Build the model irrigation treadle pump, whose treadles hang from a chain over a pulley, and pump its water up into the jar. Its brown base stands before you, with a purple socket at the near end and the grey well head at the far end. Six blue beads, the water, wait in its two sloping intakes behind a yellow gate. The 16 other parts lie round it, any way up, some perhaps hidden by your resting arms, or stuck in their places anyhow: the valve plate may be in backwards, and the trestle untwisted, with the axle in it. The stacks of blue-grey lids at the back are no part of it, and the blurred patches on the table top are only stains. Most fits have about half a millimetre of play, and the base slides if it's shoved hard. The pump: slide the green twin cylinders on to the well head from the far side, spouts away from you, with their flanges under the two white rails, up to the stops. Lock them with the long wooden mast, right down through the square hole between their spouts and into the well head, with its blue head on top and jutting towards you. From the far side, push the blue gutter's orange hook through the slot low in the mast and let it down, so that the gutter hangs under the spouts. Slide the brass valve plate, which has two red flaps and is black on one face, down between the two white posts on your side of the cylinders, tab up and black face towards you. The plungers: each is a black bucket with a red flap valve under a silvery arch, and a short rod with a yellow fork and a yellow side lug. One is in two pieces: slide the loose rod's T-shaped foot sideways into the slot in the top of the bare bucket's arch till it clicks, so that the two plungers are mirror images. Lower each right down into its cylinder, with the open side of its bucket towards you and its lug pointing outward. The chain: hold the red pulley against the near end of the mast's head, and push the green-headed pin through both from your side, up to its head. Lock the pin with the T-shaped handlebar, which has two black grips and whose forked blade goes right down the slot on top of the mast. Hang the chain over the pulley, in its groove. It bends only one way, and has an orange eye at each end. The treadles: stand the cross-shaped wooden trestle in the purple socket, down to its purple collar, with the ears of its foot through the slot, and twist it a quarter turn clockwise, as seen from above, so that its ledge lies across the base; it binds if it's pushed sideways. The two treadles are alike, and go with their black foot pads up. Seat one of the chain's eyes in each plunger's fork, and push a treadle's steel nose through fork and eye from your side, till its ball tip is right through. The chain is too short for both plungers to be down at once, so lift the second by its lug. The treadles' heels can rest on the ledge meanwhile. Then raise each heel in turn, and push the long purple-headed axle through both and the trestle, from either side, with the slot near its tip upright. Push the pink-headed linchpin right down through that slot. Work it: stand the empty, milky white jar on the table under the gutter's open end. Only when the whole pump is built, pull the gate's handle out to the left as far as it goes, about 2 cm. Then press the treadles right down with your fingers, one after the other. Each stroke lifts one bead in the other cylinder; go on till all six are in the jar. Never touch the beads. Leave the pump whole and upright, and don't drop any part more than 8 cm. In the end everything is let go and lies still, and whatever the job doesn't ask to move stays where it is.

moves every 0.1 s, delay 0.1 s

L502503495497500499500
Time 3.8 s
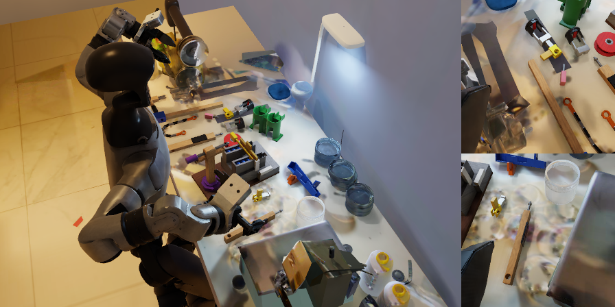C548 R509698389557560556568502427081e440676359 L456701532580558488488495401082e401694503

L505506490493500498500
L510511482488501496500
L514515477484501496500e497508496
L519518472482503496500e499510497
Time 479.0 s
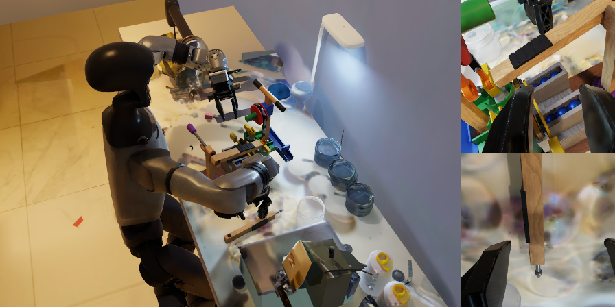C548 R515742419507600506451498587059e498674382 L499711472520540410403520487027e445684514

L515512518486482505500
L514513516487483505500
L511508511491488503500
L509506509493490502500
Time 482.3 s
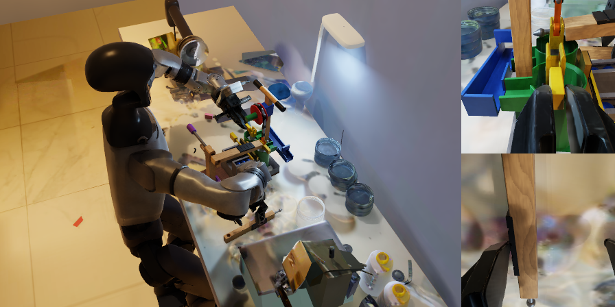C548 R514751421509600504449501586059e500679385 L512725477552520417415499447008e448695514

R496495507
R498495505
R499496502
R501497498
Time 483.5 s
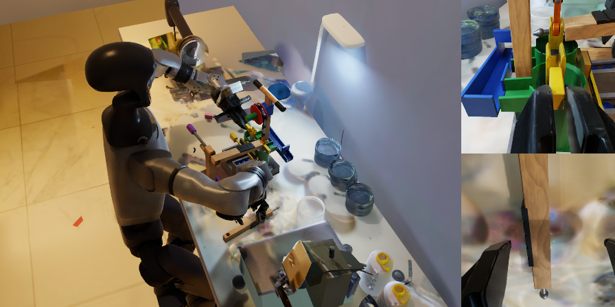C548 R515749420509599505449500586059e500678384 L512725477552521417415500447008e448694514

R500500498
hold
hold
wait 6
R500500499502500497468
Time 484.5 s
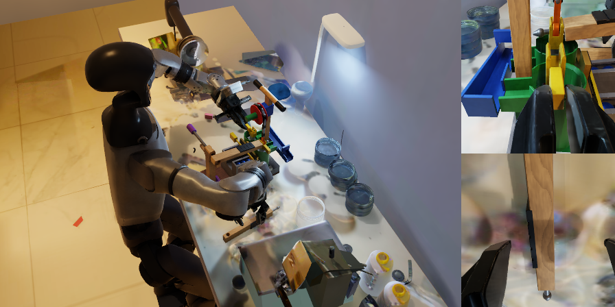C548 R515749419509600505449501586059e499678383 L512725477552521417415500447008e448694514

R499500497503499495468
R498500497505498492481
R498500499505497491500
R498500499505498491500
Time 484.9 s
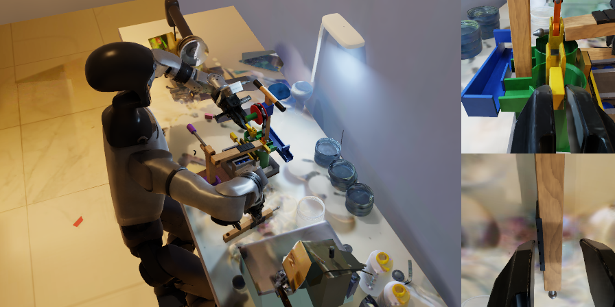C548 R514749417515599508449501586028e497678380 L512725477552521417415500447008e448694514

R498500500506498491500
R498499500506498491500
R498499500506497491500
R498499500505497491500
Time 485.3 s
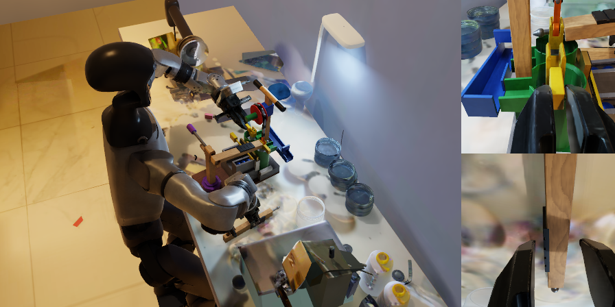C548 R514750416525596514448501585028e493678375 L512725477552521417415500447008e448694514

R498500499505497491500
R498501499505497491500
R498501499505498492500
R499503501503498495500
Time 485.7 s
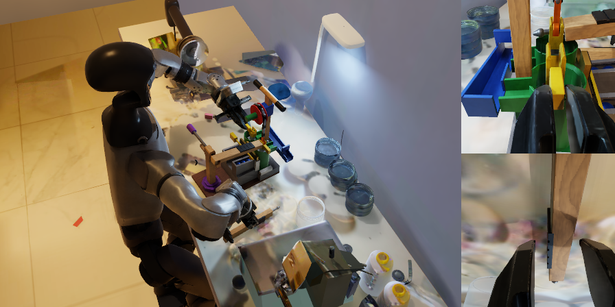C548 R514750415534592520446502584028e490678371 L512725477552521417415500447008e448694514

R500506502502499498500
R501508502
R501506500500500500472
R500503500500500500472
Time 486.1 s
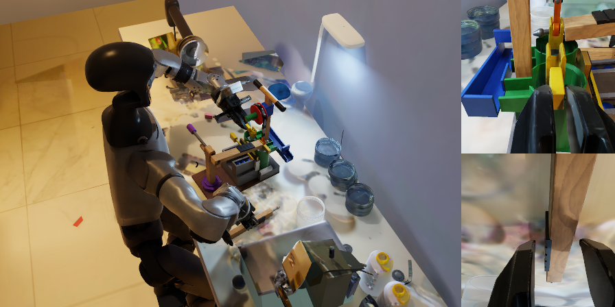C548 R514751415537590523445501583022e489679371 L512725477552521417415500447008e448694514

R498502500500500500484
R498502500500500500485
R498502500500500500485
R498502500
R498502500
R498502500
R498502500
R498502500
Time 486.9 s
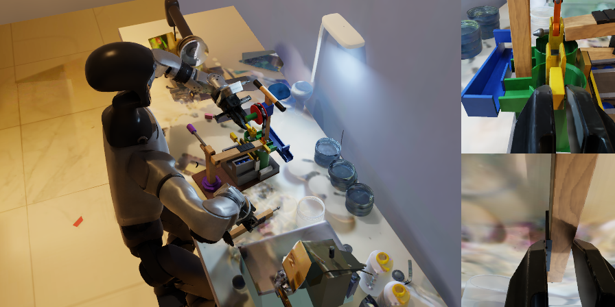C548 R514751416538590523445502583016e490679371 L512725477552521417415500447008e448694514

R498502500
R498502500
R497502500
R498501499497500499490 L500499500500501500493
R498501499495501497490 L500498500500502499493
R499500498491502495490 L499497501
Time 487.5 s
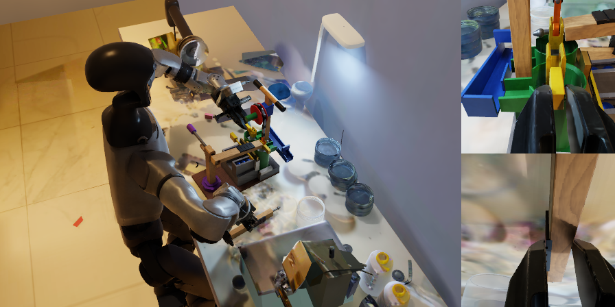C548 R514751416539590521445504583016e490680371 L512725477552521417415500447008e448694514

R500500497488503494490 L499496501499503499493
R500500495486504493490 L499494501
R500499494485504492490 L500492502
R500499493484504492490 L500490502
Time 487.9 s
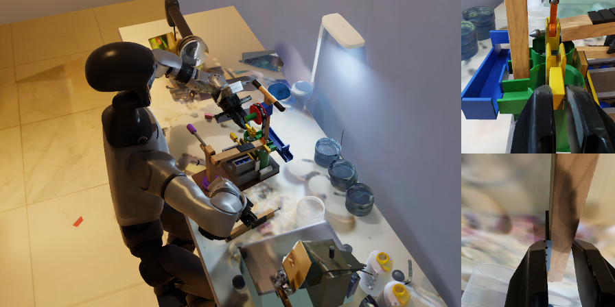C548 R515751415547588508448520583016e494682375 L511724477550521416414500449008e448694514

R500499494484504492490 L500488502
R500499494484505492490 L500487501
R501500494486504492490 L500488502
R501500494489504494490 L500490502
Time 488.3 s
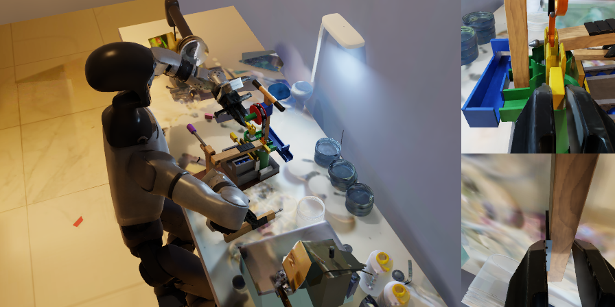C548 R515750415557582491454540579016e499687382 L511722477549521415414500450008e447693514

R502500494490503495490 L501491502
R501500494490503496490 L501490502
R501500495490503495490 L501490502
R500500496493503497490 L500491501
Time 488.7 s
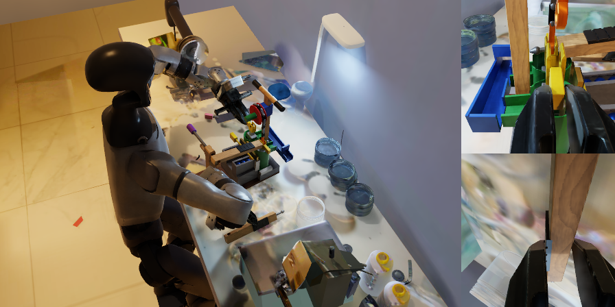C548 R516751414562576480459553575016e502690387 L511720477549521416414500450008e447692514

R500500496491503496490e511490529 L500494501
R501500495488503495490e514482548 L500495502
R500501491487504495490 L501496502
R499504483487506496490 L501496502
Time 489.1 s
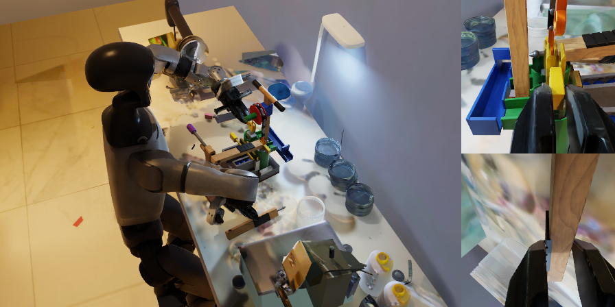C548 R516750416567570473463562569016e505688398 L511719477549521416414499450008e447691514

R500502487492505498490 L501496502
R501500492496503498490 L500496502
R500500494 L501496502
R500500497 L501496501
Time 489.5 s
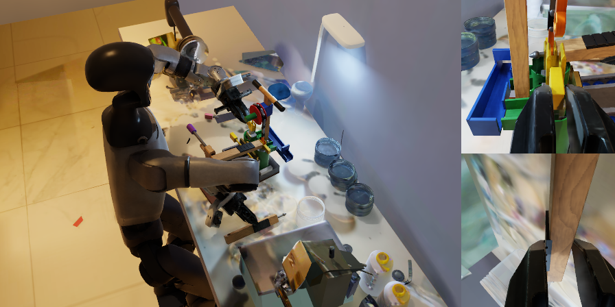C548 R516751413567565465468568566016e506687405 L511718477549521415414499450008e447691514

R500500497 L501497501
R500499497 L500497501
R500499498 L501497502
R500500498 L501497502
R500499498 L501497501
R500499498 L500498501
R500499498 L500498501
R500499498 L501498501
R500499498 L501498501
R500499498 L500498502
L500498501
